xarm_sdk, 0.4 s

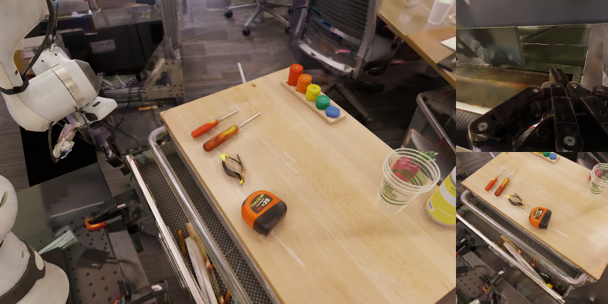R 247 276 -105, 21 -41 -89, 13 91 -39, 0. Camera 234 -357 595, 31 59 -74, 89 -46 0
arm.set_servo_cartesian([247.3, 275.6, -104.6, -156.3, 14.3, 177.9])
arm.set_gripper_position(0)

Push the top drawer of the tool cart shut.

arm.set_servo_cartesian([312.0, 283.1, -119.0, -155.8, 29.3, 167.7])
